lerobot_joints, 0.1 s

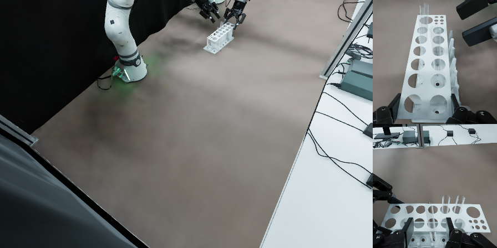R joints 44 29 42 -117 -79 102 136, 269 11 160, 81 -10 -57, -13 -99 0, 52. L joints -15 17 -32 -137 -87 156 135, 337 86 87, -9 -67 -74, -99 13 0, 72. Camera 859 -1134 859, -36 44 -83, 83 55 -7
{"right_j1.pos": 44.1, "right_j2.pos": 28.8, "right_j3.pos": 42.2, "right_j4.pos": -116.7, "right_j5.pos": -79.1, "right_j6.pos": 101.7, "right_j7.pos": 135.7, "right_grip.pos": 59, "left_j1.pos": -15.1, "left_j2.pos": 17.3, "left_j3.pos": -31.7, "left_j4.pos": -137.0, "left_j5.pos": -87.2, "left_j6.pos": 156.1, "left_j7.pos": 135.2, "left_grip.pos": 81}

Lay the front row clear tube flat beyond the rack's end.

{"right_j1.pos": 43.8, "right_j2.pos": 29.4, "right_j3.pos": 41.5, "right_j4.pos": -116.6, "right_j5.pos": -79.8, "right_j6.pos": 102.5, "right_j7.pos": 135.8, "right_grip.pos": 59, "left_j1.pos": -14.9, "left_j2.pos": 17.3, "left_j3.pos": -31.6, "left_j4.pos": -137.3, "left_j5.pos": -87.2, "left_j6.pos": 156.0, "left_j7.pos": 135.3, "left_grip.pos": 35}
